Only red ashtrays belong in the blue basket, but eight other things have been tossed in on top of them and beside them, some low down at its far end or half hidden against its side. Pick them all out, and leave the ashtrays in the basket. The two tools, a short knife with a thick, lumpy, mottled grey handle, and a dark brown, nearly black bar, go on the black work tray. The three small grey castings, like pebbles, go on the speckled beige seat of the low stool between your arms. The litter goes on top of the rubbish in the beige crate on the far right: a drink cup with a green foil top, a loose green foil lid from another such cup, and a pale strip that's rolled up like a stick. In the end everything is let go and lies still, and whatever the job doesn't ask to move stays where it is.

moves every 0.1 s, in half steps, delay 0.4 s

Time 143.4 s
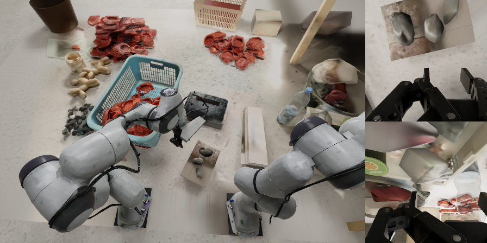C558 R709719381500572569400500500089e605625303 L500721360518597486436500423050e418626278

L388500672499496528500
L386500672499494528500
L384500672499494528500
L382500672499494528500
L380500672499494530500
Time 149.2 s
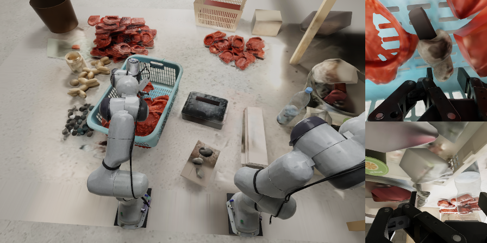C558 R709719381500572569400500500089e605625303 L401786488476597498464489407042e432678379

L500506504
L500506502
L500506500
hold
hold
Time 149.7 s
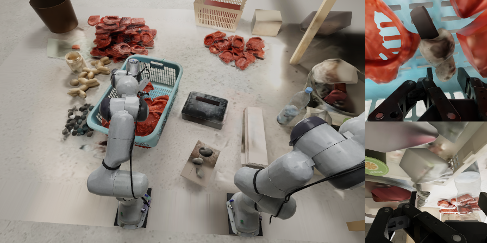C558 R709719381500572569400500500089e605625303 L400786489476597499465490407042e432678380

hold
L500500498500500500460
L500500498500500500460
L500500498500500500460
L500500496500500500466
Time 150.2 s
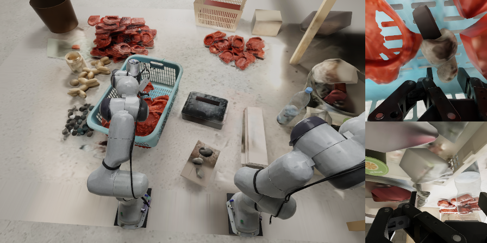C558 R709719381500572569400500500089e605625303 L400787489476597500465491407042e432679380

L500500496500500500466
L500500496500500500466
L500500496
L500500496
L502500496
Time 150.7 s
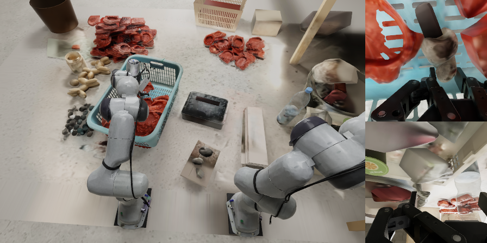C558 R709719381500572569400500500089e605625303 L400787490476597500465491407034e432679380

L502500496
L502500496
L502500496
L502500496
L502500496
L502492498
L504482500
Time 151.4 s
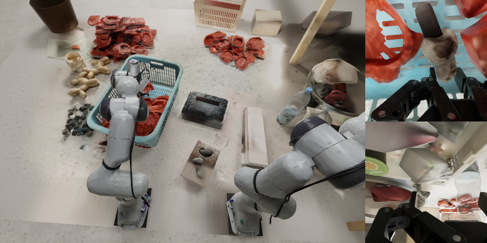C558 R709719381500572569400500500089e605625303 L400787490476597501465492407034e433678380

L507472505
L509462511
L512450519
L513440527
L515426533
L518416536
L523402530
L526392524
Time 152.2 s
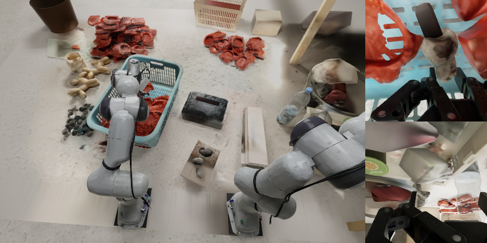C558 R709719381500572569400500500089e605625303 L402785489476597500465491407034e433677379

L531380511
L534372501
L530382495
L525396492
L515432492
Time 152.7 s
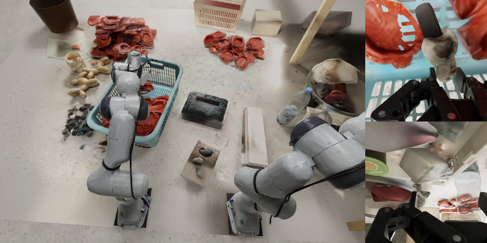C558 R709719381500572569400500500089e605625303 L405772492476597500465491407034e434674378

L507460493
L502480498
L498488500
L498486502
L500482504
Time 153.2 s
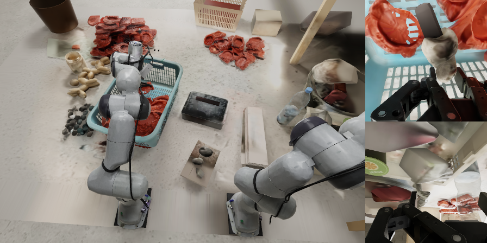C558 R709719381500572569400500500089e605625303 L410755492476597501465492407034e437666375

L501482506
L503484506
L502488504
L502494504
L500500504
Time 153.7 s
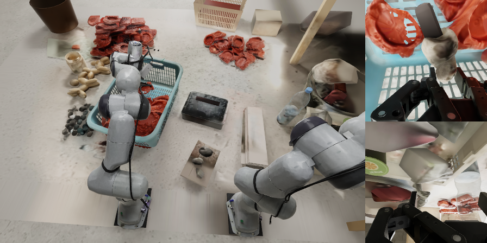C558 R709719381500572569400500500089e605625303 L410755491475597500465491407033e437666374

L500502504
L498504504
L498504504
L498504504
L498504504
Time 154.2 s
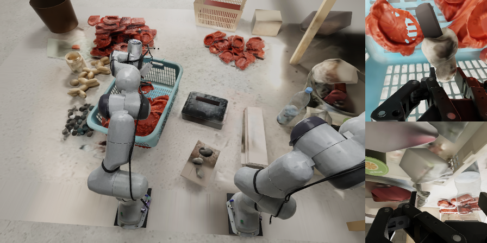C558 R709719381500572569400500500089e605625303 L411753491476597500465492407033e437665374

L498504504
L498504504
L498504504
L498504504
hold
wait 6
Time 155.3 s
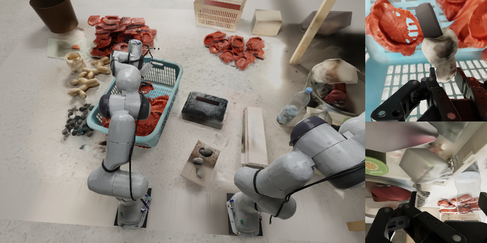C558 R709719381500572569400500500089e605625303 L411753491476597500465491407033e437666374

L508480495
L515460492
L537430484
L558406476
L585388464
L604380454
L615386445
L619396438500498500490
L620412434500500500490
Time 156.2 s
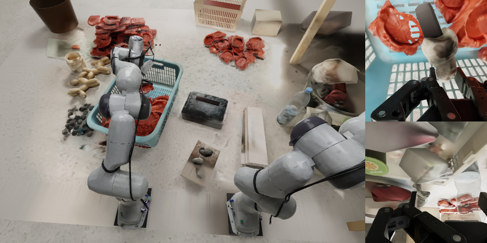C558 R709719381500572569400500500089e605625303 L415745491476597500464491407033e439663373

L620424430502504502490
L622438428502506502490
L623448424502508502490
L625458422504510502490
L627466421504510504490
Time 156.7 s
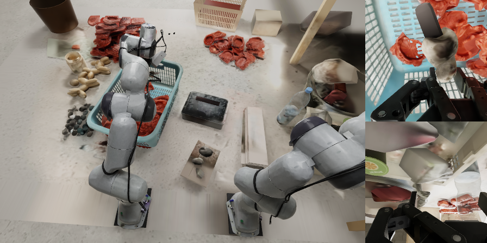C558 R709719381500572569400500500089e605625303 L439725485478598501461493408033e446654365

L629476419504512504490
L631482421506514503490e512450437
L633490423506514501490e510454441
L634496427508514501490
L630510431510514501490
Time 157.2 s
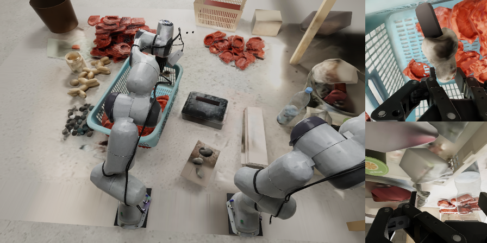C558 R709719381500572569400500500089e605625303 L466715476481598504454495411033e453647357

L628526433510514501490
L620552434510514501490
L612572437510514503490
L599594442510512503490
L589608447510510503490
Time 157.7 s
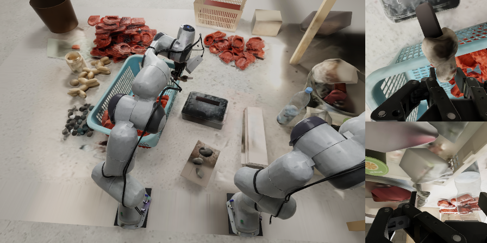C558 R709719381500572569400500500089e605625303 L494715465484598507445497417033e458643350

L578622454510506503490
L573632461508504503490
L561638468508502503490
L556638473508502503490
L538622480508502503490
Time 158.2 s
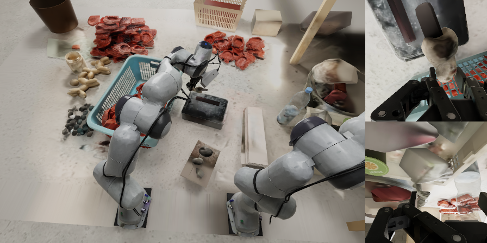C558 R709719381500572569400500500089e605625303 L516730455486598511438500422033e464644347

L527606483506500503490
L513576489506500503490
L507552491508500503490
L505536493508500501490
L505530491508500501490
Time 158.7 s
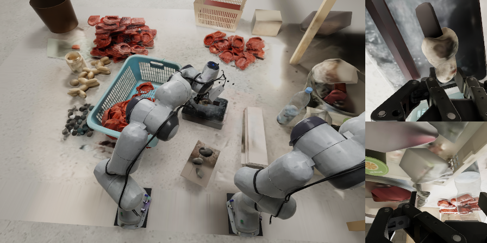C558 R709719381500572569400500500089e605625303 L526755450486598511436500423033e471651350

L505520489506500501490
L503512490506500501490
L503506490506500501490
L505500489506500501490
L505500489506500501490
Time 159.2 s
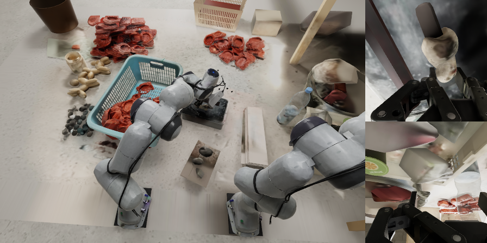C558 R709719381500572569400500500089e605625303 L527766450486598512437500423033e474655352

L505500489506500501490
L505500489
L501498488
L497496490
L495494492
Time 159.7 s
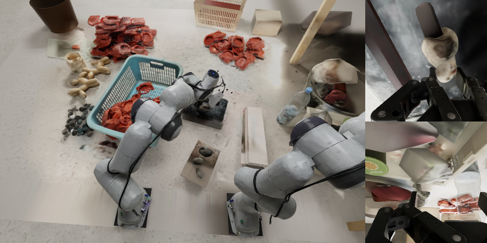C558 R709719381500572569400500500089e605625303 L527767450485598512437500423033e474656353

L495494492
L498494496
L500496498
L500496502
hold
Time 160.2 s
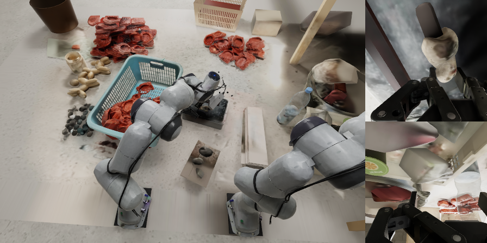C558 R709719381500572569400500500089e605625303 L528768449485598514437501423033e474655352

hold
hold
hold
L500500502500500500518
L500500502500500500518
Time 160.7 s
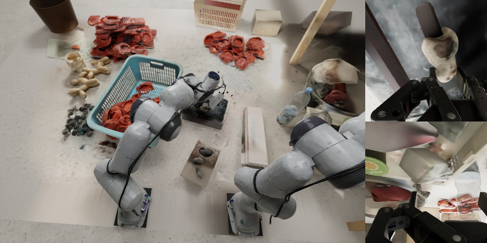C558 R709719381500572569400500500089e605625303 L528767449485598514437501423033e473654352

L500500502500500500518
L500500502500500500513
L500498502
hold
L500480502
L500464502
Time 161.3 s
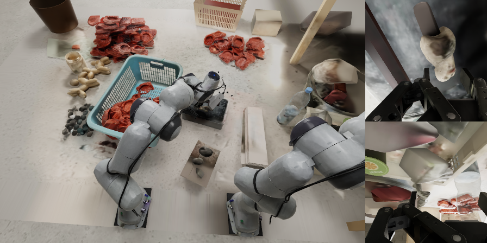C558 R709719381500572569400500500089e605625303 L528767449485598514437501423050e473654352

L498440500
L494420499
L486396497
L478378498
L474372501
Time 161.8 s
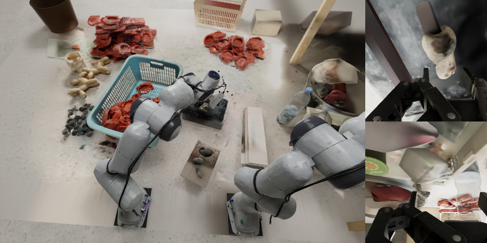C558 R709719381500572569400500500089e605625303 L528765449486598515437502423051e473653351

L472374503
L474398503
L478422504
L486458503498506502500
L494484505496506502500
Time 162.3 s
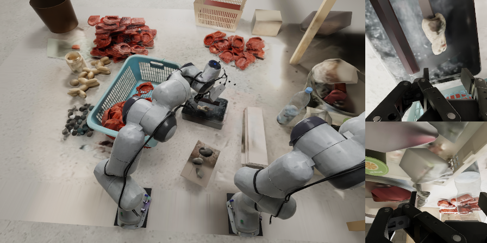C558 R709719381500572569400500500089e605625303 L526745449486598515438503422051e468646346

L496500504496504502500
L498506504496504502500
L498506504496504502500
L499506506496504502500
L501506506
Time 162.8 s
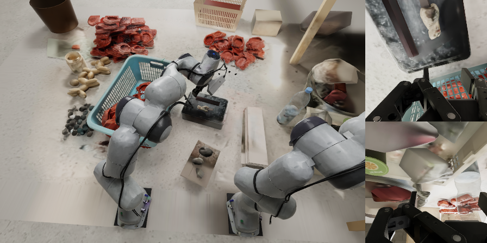C558 R709719381500572569400500500089e605625303 L523731449486598516438504422051e465641343

L503504508
L505504508
L507504505
L504502504
L504502502
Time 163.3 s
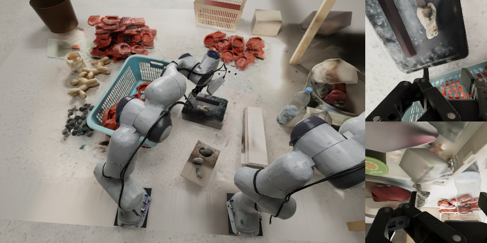C558 R709720381500572569400500500089e605625303 L522732448485598515437502423051e465641343

hold
hold
hold
hold
L500500496
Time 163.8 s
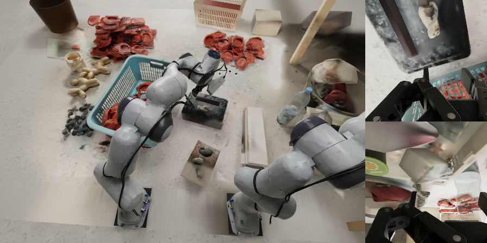C558 R709720381500572569400500500089e605625303 L523732450484598515436501423051e466642344

hold
hold
hold
hold
hold
hold
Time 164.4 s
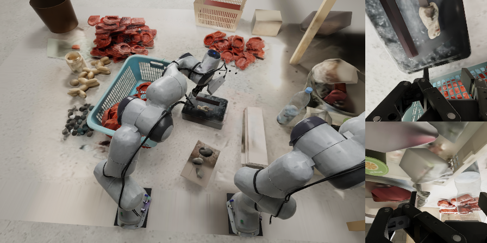C558 R709720381500572569400500500089e605625303 L523732450485598514437501423051e466643344

hold
hold
hold
hold
hold
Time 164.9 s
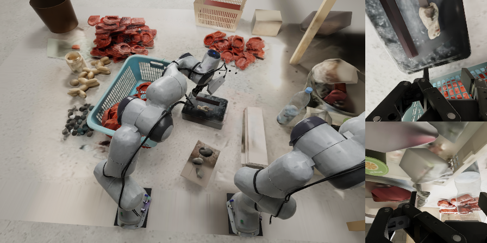C558 R709720381500572569400500500089e605625303 L523732450485598514437501423051e466643344

hold
hold
hold
hold
hold
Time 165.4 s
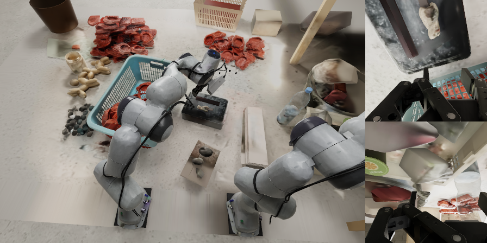C558 R709720381500572569400500500089e605625303 L523732450485598514437501423051e466643344

done
